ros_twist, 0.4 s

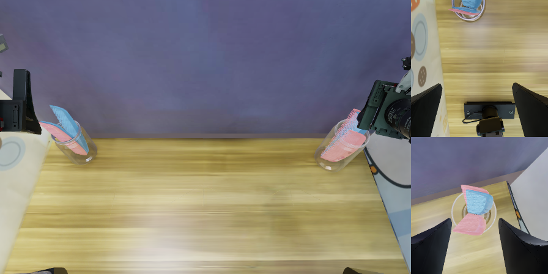R 346 -379 245, 78 -21 -59, -26 -97 -1, 58. L 271 356 321, 48 0 -88, 0 -100 0, 87. Camera 1 3 717, 53 0 -85, 0 -100 0

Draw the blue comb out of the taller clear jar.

right_twist: {linear: {x: 0.022, y: -0.007, z: -0.025}, angular: {x: -0.03, y: -0.16, z: -0.11}}
right_gripper: {position: 0.052}
left_twist: {linear: {x: 0.000, y: 0.000, z: 0.000}, angular: {x: 0.00, y: 0.00, z: 0.00}}
left_gripper: {position: 0.087}
